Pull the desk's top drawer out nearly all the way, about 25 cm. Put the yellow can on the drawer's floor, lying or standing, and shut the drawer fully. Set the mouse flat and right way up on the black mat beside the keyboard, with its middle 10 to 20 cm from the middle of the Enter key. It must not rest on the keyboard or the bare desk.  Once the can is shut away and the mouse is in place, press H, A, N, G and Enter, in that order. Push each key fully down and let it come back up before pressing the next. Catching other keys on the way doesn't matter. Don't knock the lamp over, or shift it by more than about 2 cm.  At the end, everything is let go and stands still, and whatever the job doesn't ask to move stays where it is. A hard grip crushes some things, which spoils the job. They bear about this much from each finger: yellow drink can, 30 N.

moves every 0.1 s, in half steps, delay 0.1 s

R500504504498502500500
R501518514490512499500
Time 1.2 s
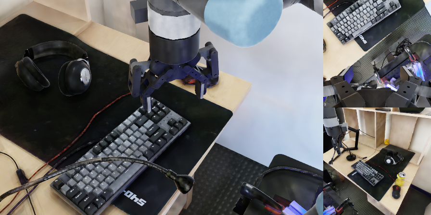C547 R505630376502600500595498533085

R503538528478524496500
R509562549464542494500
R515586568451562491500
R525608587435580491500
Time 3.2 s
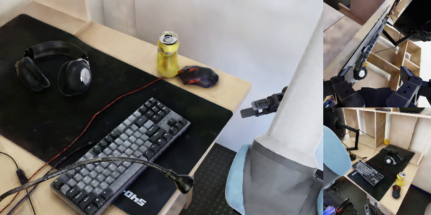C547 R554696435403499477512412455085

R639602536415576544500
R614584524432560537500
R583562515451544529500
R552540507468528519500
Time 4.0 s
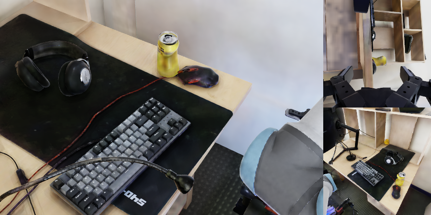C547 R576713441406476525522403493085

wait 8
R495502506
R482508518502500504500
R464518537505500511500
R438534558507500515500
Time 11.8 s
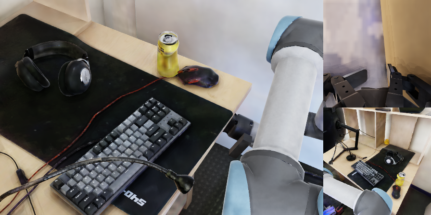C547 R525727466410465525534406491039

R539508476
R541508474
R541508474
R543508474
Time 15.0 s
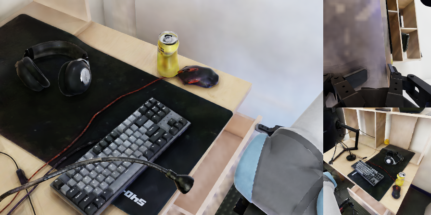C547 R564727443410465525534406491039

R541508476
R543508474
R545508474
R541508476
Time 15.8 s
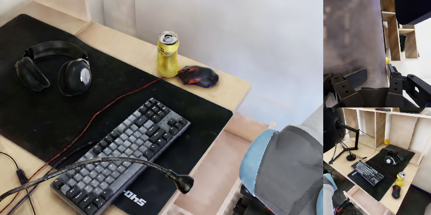C547 R572727438410465525534406491039

R511484495499498492500
R513476493497498486500
R517470490496494478500
R521468488495492469500
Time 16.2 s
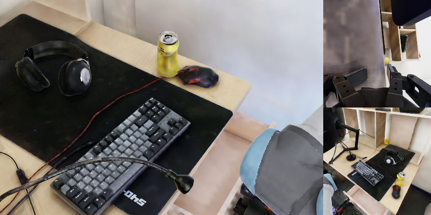C547 R573725437409467525532406492038

R519464488496490461500
R517462490495488455500
R511460493497486451500
R506460497497486447500
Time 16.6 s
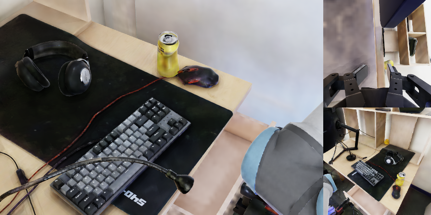C547 R575722436404481522518402495038

R502460498498484445500
R498460500498484443500
R498458502498484441540
R496458502498482441540
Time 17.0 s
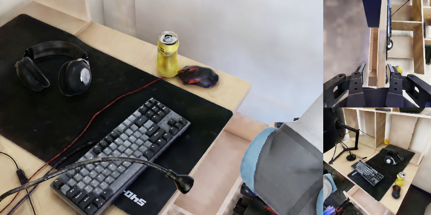C547 R575717436401503515496400497038

R496458502500482442540
R496458502500482442540
R498458502500482442537
R498458502500482442522
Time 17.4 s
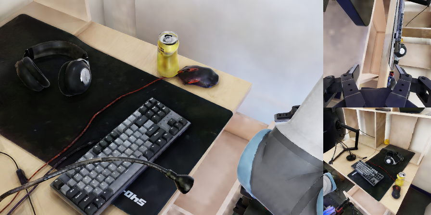C547 R574712436404527508473404496071

R498458502498482441507
R498458502498484441507
R498458502498484441500
R498458502500484440500
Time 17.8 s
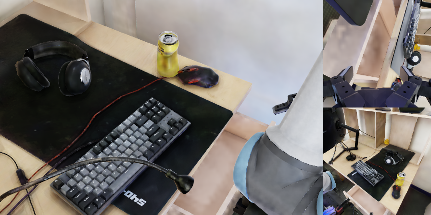C547 R574707436413549501451413494085

R498458502500482440500
R500458502500482440500
R500458502500482442500
R500456502500482442500
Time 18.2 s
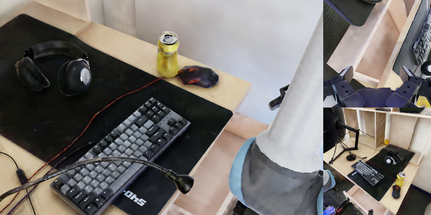C547 R574702437427569494432427490085

R500466502501488456500
R500476502499492470500
R500486502500496482500
R502492500501498490500
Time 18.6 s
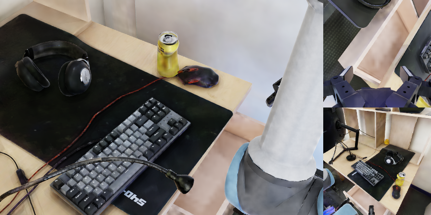C547 R573698437442581490420441486085

R502496500
R502496500
hold
hold
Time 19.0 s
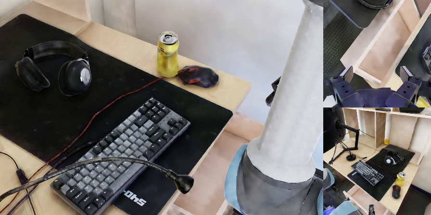C547 R573698437445583490418444485085

hold
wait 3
R497500508500496498500
R491492531503482492500
R475482568508464485500
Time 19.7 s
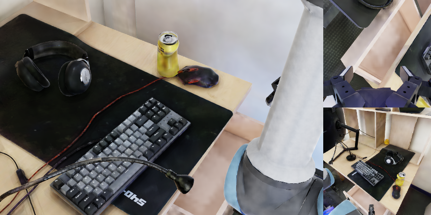C547 R573697437446583490418445485085

R448468611515442475500
R412452654522420466500
R364434689528404459500
R380444655523422468500
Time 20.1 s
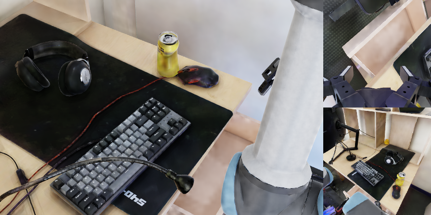C547 R568694449456589484419454464085

R334430664528414465500
R290416663532410465500
R322430628525428472500
R278416626529422471500
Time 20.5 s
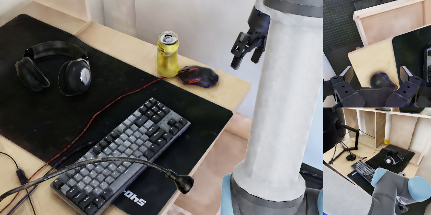C547 R547684472479596484435474429085

R330438585522444480500
R297428582526438479500
R278422570528436479500
R273420557528438481500
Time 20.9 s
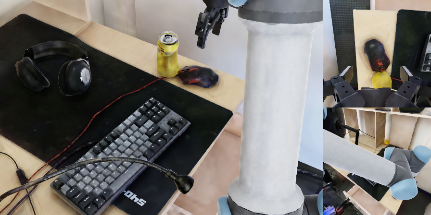C547 R527676482491599489452486414085

R305432540524448484500
R363454524515466489500
R416474512509480493500
R455488505504490496500
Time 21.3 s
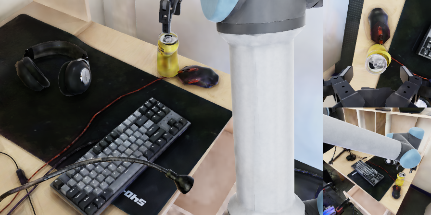C547 R503668488499600498471498404085

R478496502
R490500501
R496502502
hold
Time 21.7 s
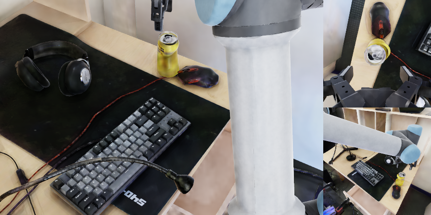C547 R500666488500600500474500403085

hold
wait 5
R504512500
R508522501
R514534501
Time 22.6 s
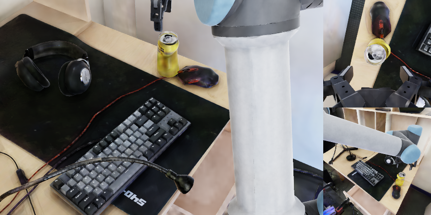C547 R499667488500600500475500403085

R516540502
R518546502
R516542500
R516542500
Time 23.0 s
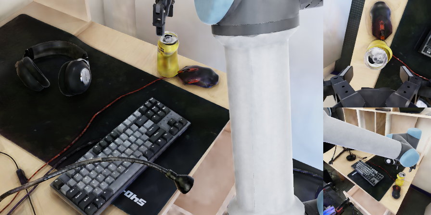C547 R501671488500600500475500403085

R514542499
R510544501
R508548501
R504550500
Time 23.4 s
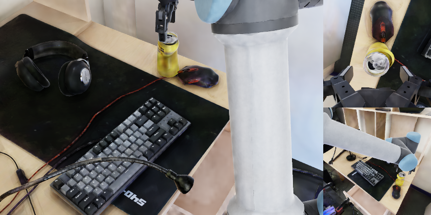C547 R502676488500600500475500403085

R504550500
R502552500
R502552500
R502552500
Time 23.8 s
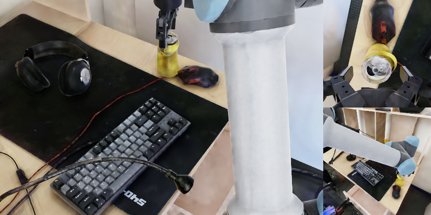C547 R502682488500600500475500403085

R502544500
R502538500
R502536500
R502526500500500500475
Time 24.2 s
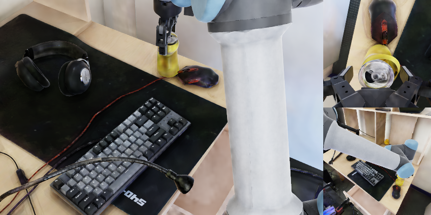C547 R502688488500600500475500403085

R502518500500500500475
R502512500500500500475
R502506500
R502504500500500500485
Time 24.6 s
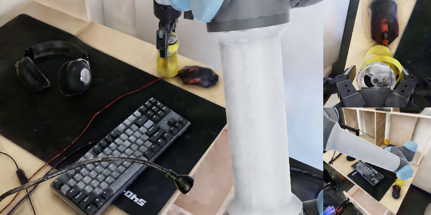C547 R502689488500600500475500403068

R502504500
R502502498
hold
hold
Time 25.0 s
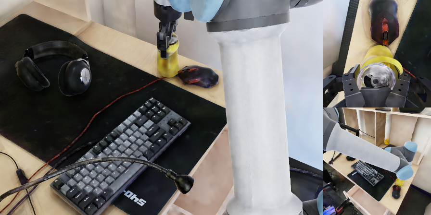C547 R503690488500600500475500403060

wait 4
R500488502
R500478502
R500468502
R500460502
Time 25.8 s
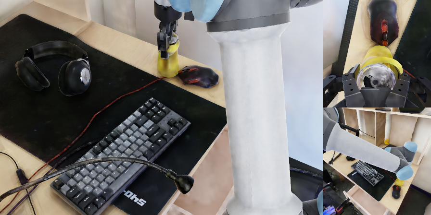C547 R503690488500600499475500403060

R500454502
R500452502
R500452502
R500452502
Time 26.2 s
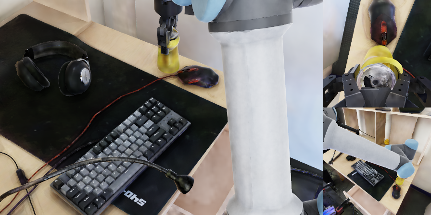C547 R503685488500600499475499403060

R500452504
R500452504
R500450504
R500450502
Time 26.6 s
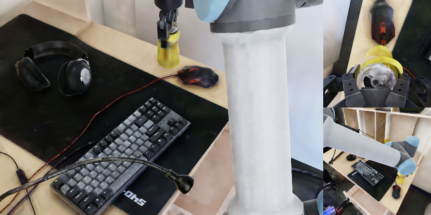C547 R503681488500600499475499403060

R500460502
R500470502
R500480502
R500486504
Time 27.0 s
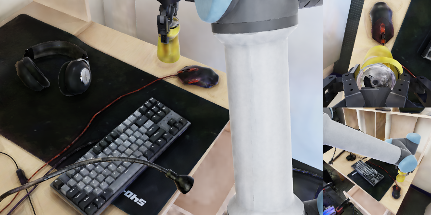C547 R503676488500600499475499403060

R500492502
R500496502
hold
hold
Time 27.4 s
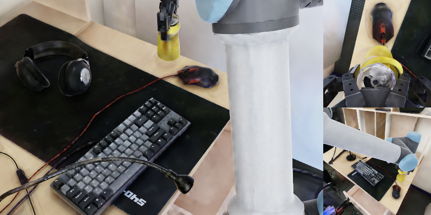C547 R503675488500600500475500403060

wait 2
R511502495
R542500482500504500500
R587500459500510500500
R636500428500516500500
R678504392500522500500
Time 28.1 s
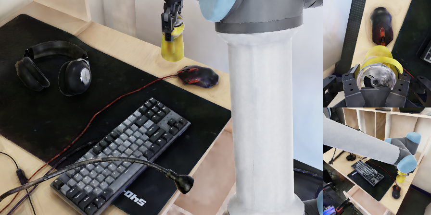C547 R507675486500600500473500404060

R706512354500528500500
R666512376500522500500
R666520352500524500500
R658528335500526500500
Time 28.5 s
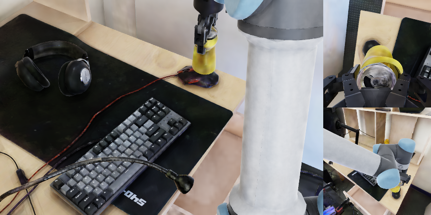C547 R529675473500600500464500407060

R654538315500528500500
R640544307500526500500
R615546323500524500500
R581538360498518500500
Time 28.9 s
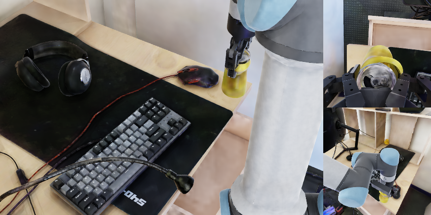C547 R550679450500600500453500412060

R550528405498512500500
R528518443498508500500
R513510469
R506506484
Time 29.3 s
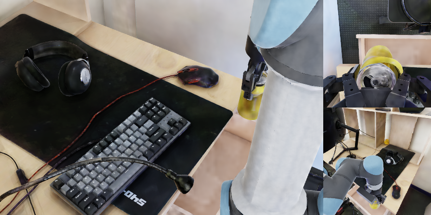C547 R556682439500600500449500414060

R503504492
R501504494
R500502496
hold
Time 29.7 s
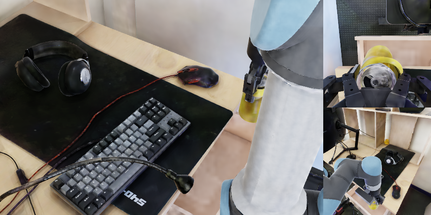C547 R556683438500600500448500415060

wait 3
R500512502
R500524502
R500536502
R500544500
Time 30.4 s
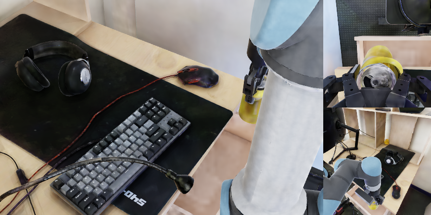C547 R556684438500600500448500415060

R498548500
R498550500
R498552500
R500548500
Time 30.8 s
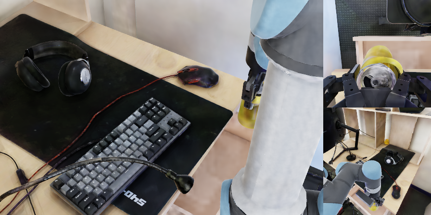C547 R556690438500600500448500415060

R498548498
R498548498
R498550498
R498550500
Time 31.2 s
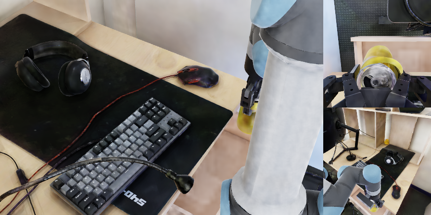C547 R556695438500600500448500415060

R500552500
R500552500
R498552500
R498548498
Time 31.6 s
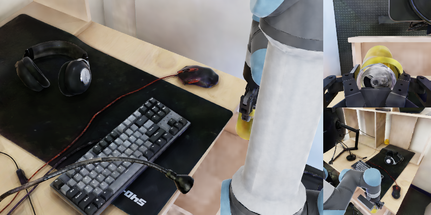C547 R556700438500600500448500415060

R498548498
R498548498
R498550498
R500550500
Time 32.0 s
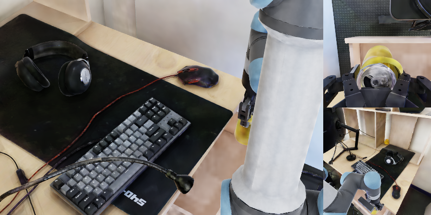C547 R556706438500600500448500415060

R500552500
R498552500
R498552498
R498548498
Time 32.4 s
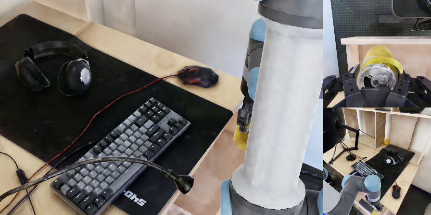C547 R556711438500600500448500415060

R498548498
R498548498
R498550498
R498550498
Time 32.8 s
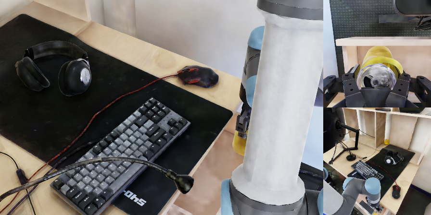C547 R556717438500600500448500415060

R498552500
R498548500
R498546500
R498544498
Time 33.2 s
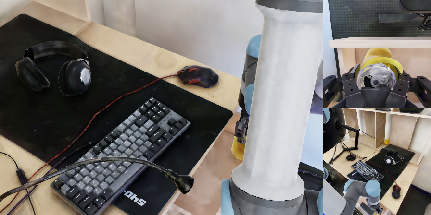C547 R556723438500600500448500415060

R498540498
R498536498
R498526498
R498518498
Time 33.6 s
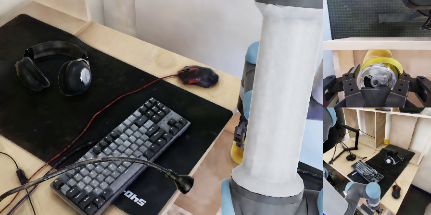C547 R556727438500600500448500415060

R498512500500498500520
R500506500500498500520
R500504500500498500520
R500502500500498500520
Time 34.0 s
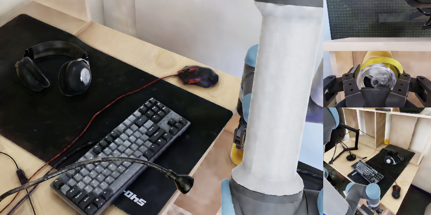C547 R556729438500600500448500415065

R500500500500500500511
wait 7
R500488500
R500480500
R500470500
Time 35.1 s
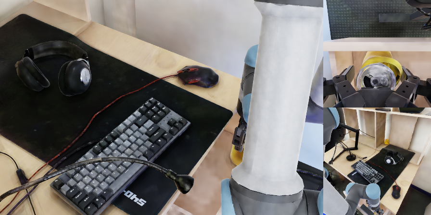C547 R556728438500600500448500415080

R500464500
R500462500
R500460500
R500460500
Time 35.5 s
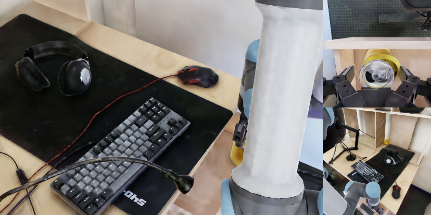C547 R556725438500600500448500415080

R500460500
R500460500
R500458500
R500458500
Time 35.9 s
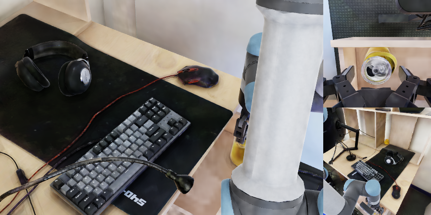C547 R556720438500600500448500415080

R500458500
R500468502
R500478502
R500488502
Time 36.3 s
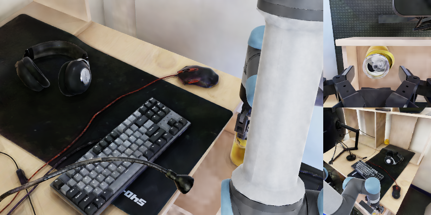C547 R556715437500600500448500415080

R500494502
R500496502
hold
hold
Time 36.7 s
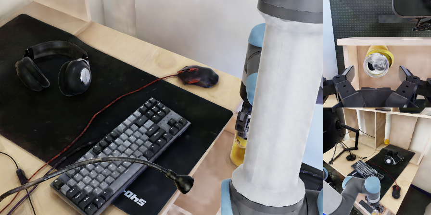C547 R556714437500600500448500415080

hold
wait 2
R511502495495504508460
R521502492490508515460
R529502487488512523460
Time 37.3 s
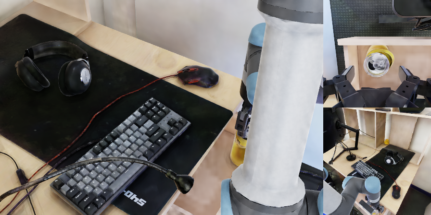C547 R557714438500600499448499415080

R536502486485514527490
R540500484485516529460
R542500482483516530460
R542500482483516530460
